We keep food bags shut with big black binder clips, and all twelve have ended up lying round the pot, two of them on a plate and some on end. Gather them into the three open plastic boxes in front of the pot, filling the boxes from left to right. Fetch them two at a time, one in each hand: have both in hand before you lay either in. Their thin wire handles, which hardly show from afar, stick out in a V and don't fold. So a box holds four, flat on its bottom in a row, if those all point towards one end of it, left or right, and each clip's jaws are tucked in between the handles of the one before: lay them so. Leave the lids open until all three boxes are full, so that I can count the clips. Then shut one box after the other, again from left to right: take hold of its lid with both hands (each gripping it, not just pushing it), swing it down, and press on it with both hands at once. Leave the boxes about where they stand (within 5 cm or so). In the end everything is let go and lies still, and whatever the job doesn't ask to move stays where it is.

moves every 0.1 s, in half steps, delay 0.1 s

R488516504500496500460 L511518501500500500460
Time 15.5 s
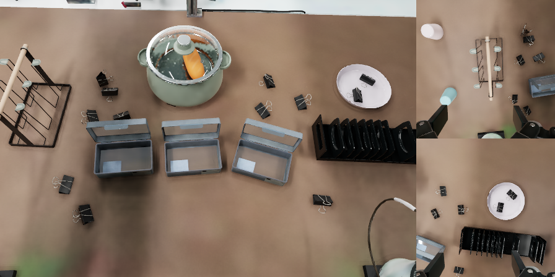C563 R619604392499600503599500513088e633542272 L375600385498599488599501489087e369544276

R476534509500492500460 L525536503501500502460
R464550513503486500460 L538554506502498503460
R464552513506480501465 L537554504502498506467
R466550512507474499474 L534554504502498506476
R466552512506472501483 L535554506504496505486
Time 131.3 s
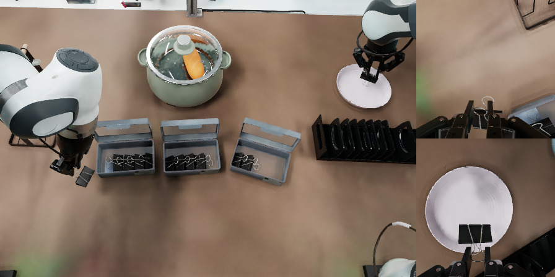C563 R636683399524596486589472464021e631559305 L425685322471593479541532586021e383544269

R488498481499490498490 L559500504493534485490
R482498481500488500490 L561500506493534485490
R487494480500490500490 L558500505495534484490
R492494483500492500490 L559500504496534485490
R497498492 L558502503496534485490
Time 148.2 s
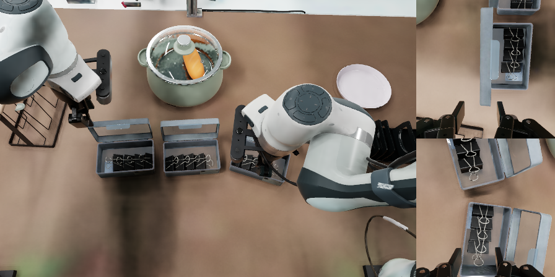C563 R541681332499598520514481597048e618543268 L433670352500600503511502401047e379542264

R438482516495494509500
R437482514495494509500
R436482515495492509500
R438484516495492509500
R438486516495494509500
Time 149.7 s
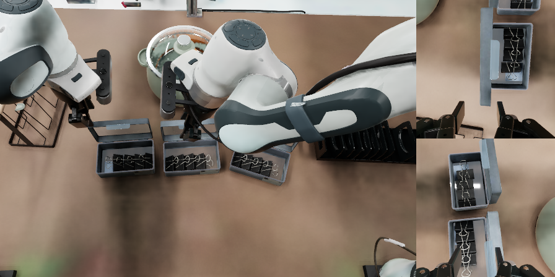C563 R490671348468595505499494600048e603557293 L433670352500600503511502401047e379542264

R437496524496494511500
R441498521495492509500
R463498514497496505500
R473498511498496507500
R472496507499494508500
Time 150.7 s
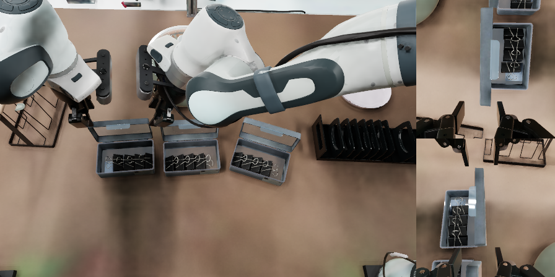C563 R471671355454589498490497599048e598569305 L433670352500600503511502401047e379542264

R491500502
R491498502
R487498503500498503500
R484498505
R487502506
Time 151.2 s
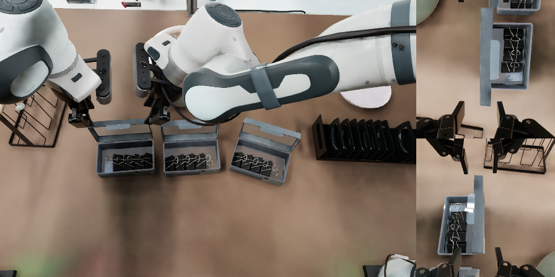C563 R468671357451587496488498599048e598572307 L433670352500600503511502401047e379542264

R494498502
hold
hold
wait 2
R489514493 L506514498
R481526489 L513526494
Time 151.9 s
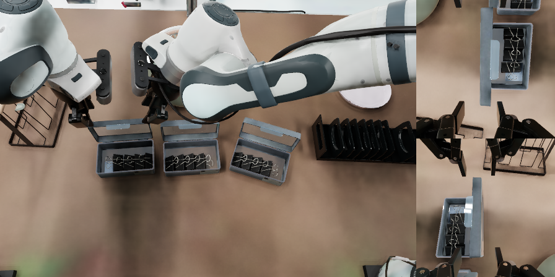C563 R467671357451587496488498599048e597573308 L433670352500600502511502401047e379542264

R479526493 L513526497
R484518502 L507520502501502502500
R490514503 L501516504
R489518499 L502520503
R489516499 L504518502
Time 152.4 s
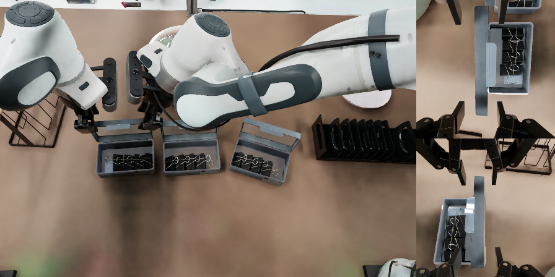C563 R464677355451587496488498599048e594577308 L434675351500600502510502401047e379543268

R492508503 L501510502
R494508502 L500510503
R491512502 L500514503
R488514501 L500516503
R490510503 L501512504
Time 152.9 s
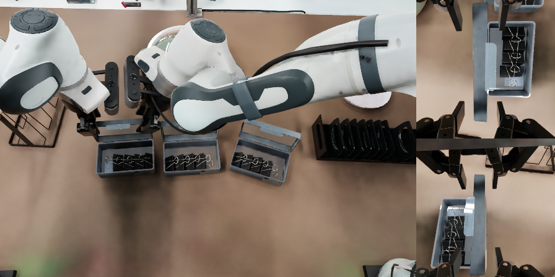C563 R462680355451587496488498599048e592579309 L434679351500600502510502401047e379543271

R496504501501500502460 L502506503502500499460
R498500501501500502460 L501504502502500499460
R500502500500500500460 L500502500500500500460
R500500500500500500464 L501500502500500500465
R500500500500500500473 L501500502500500500475
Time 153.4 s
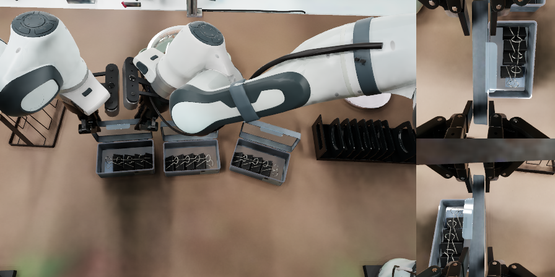C563 R461681355451587496488498599020e591580309 L434679352500600503510503401019e379544272

R498500501500500500481 L501500502500500500480
R498500501500500500481 L501500502500500500480
R498500501500500500481 L501500502500500500481
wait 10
R499500493510500503490 L502500493508500501490
R502498486518500504490 L503500488520500502490
R503500475528502503490 L504500476530500502490
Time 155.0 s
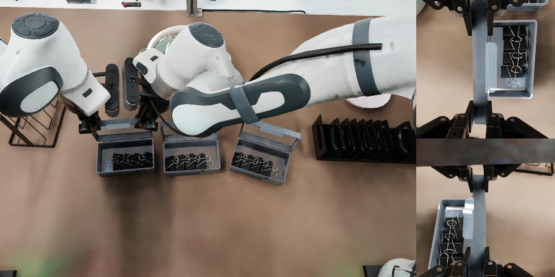C563 R461681355450587500487493599019e590579307 L434679351499600506510506401019e379543270

R504500469534502504490 L505502471535500503490
R504502469535502506490 L505502473537500501490
R505504471535502506490 L506504475537500501490
R505506473535502506490 L504506479537500501490
R505508473537502504490 L504506479538500503490
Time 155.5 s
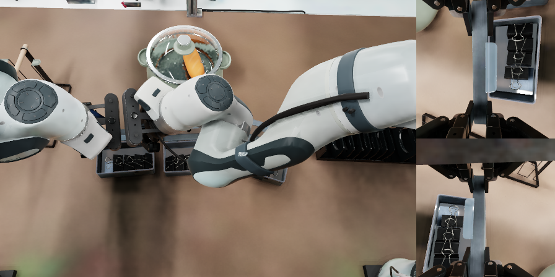C563 R462681348447581525488464592019e583571292 L435680344496593536509537407019e382542258

R505514478531502504490 L504508479538500503490
R503506485521502504490 L503504490524500501490
R502506483524500504490 L503506490524500501490
R504510482531500504490 L504508486530500502490
R505514473538502506490 L505512481538500503490
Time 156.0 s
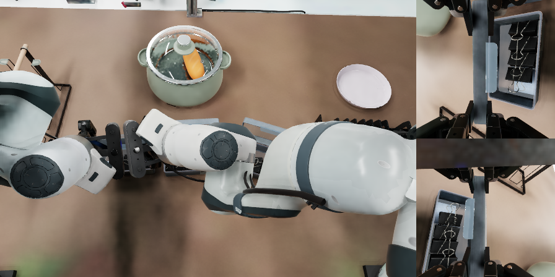C563 R462683343445571545489441580019e569575266 L436682339494581559508559420019e386542255

R505516473536502507490 L504512482538500503490
R505516483536500507490 L504512489537500501490
R505514491529500505490 L505512496530500502490
R505514491524502504490 L503510498524500501490
R505508496510502503490 L501504504513500500490e486522580
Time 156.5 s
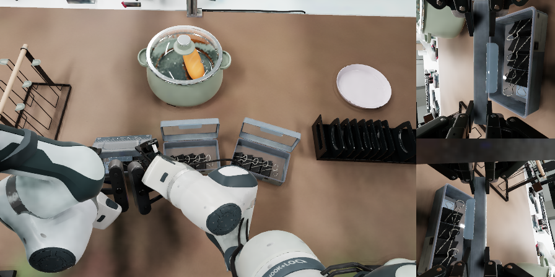C563 R463687337442551564492419558019e559598233 L436686334492559580506581441019e383544270

R504502502 L502496506506502501490
R505498506497500500529 L501492507503500500528
R503500508499500498529 L501494507501500502528
R502498506499500498529 L501492507501500502528
R508494514499504498521 L492492506500500503521
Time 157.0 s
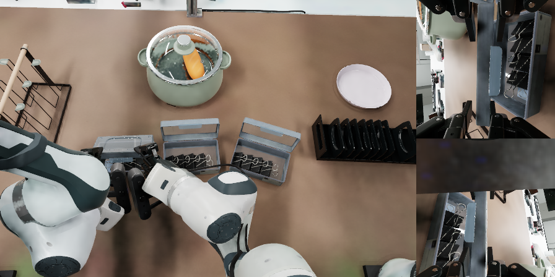C563 R462687336441548565493417555031e559601230 L437686334492556583506583445031e381546279

R511506507486504498513 L492506496487500500511
R508520497473502495500 L496520485473500498500
R512520496468500495500 L494524489469498499500
R515514503471500495500 L495518494472500500500
R517522499471500495500 L495518491470500498500e507494474
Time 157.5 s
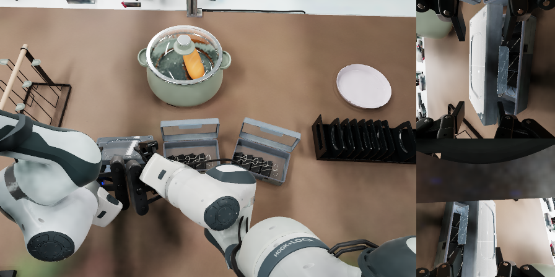C563 R462690334443562554491430571049e561588244 L437690332494572569507570429047e380544272

R518524496469502494500 L494518492470500498500
R512520493468502495500 L498520484472500500500
R507520487472500497500 L497524477474500500500
R504518486482500496500 L495518481482500499500e491502515
R507520492485500497500 L497514490484500500500e494504515
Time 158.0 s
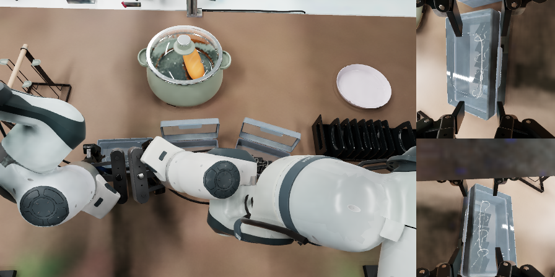C563 R464695331445575538489449585049e567577265 L437695328496586551509551414047e376544276

R507516492483502498500 L500514490486500501500
R508514501483500498500 L495518491486498501500
R508514501488500497500 L492518493486498501500
R505508496492500496500 L496508498493500501500
R506508498 L497508500
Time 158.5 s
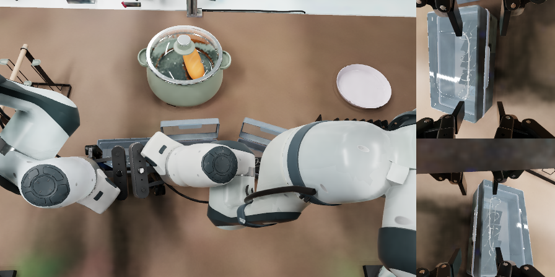C563 R463698329446579529489459590049e570576275 L438698326496591541510541409047e373546282

R508514501 L496512498
R510516503 L496512498
R510518503 L497508502
R500500500500500500500 L500500500500500500500
L500500500
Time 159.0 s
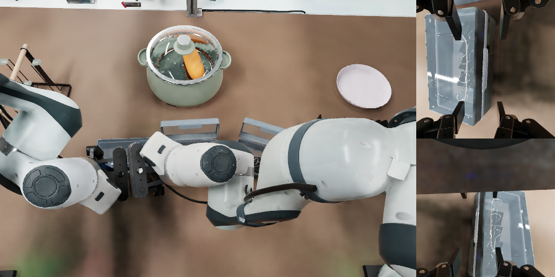C563 R463698329446579529489459591049e570576276 L438699326496591542509542410047e373547283

L502488499
R507502505 L499488498
R508502507 L494494499e508492481
R505506503 L495508497
R504510502 L493514501
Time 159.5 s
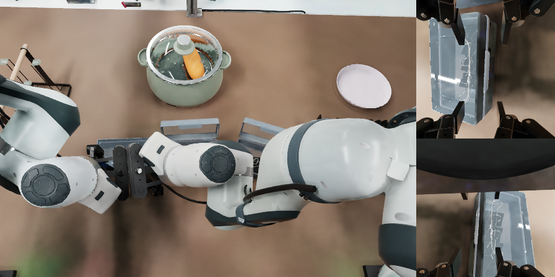C563 R463698329446579529489459591049e570576276 L439697326497591541509541409047e373546280

R503510500 L494510499
R503510500 L496504501
R504510499
R503510500
R503510500 L496500501
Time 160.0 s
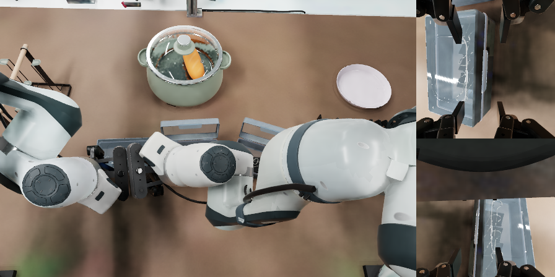C563 R462698329445579529489459591049e570576276 L439698326497591541509541409047e372547284

R503510500 L496500501
R503510500 L497500500
R503510500 L496502498
R503510500 L497500500
R503510500
R503510500
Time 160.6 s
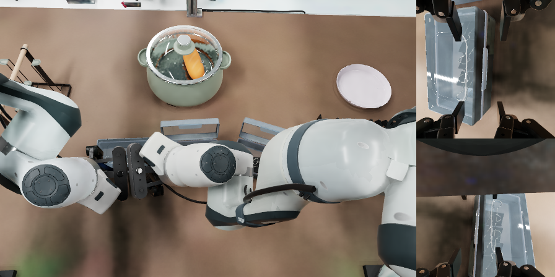C563 R462698329445579529489459591049e570576276 L438699326497591541510541409047e372547283

R503510500
R503510500
R503510500
R503512500 L500506500
R503514500 L500510500
R503514500 L502510499
R500500500 L500500500
R500500500500500500500
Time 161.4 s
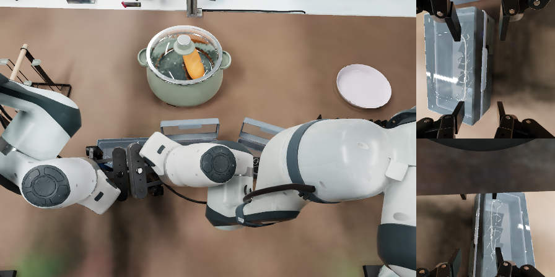C563 R462698329445579529489459591049e570576276 L438699326497591541509541409047e373547283

L498490501
L501494502
Le502498493
R501506502 L500506497
R501510502 L500512497
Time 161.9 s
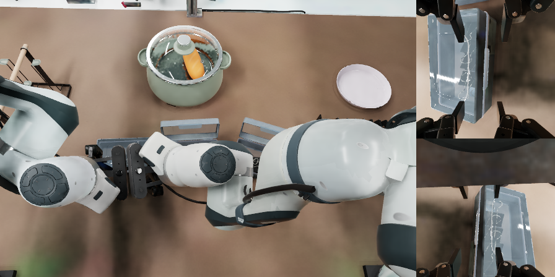C563 R462698329445579529489459591049e570576276 L438697326497591541509541409047e373546280

R501510502 L500510500
R503510500 L501504502
R503510500
R503510500
R503510500
R503510500
R503510500
R503510500
R503510500
R503510500 L500502503
R503510500
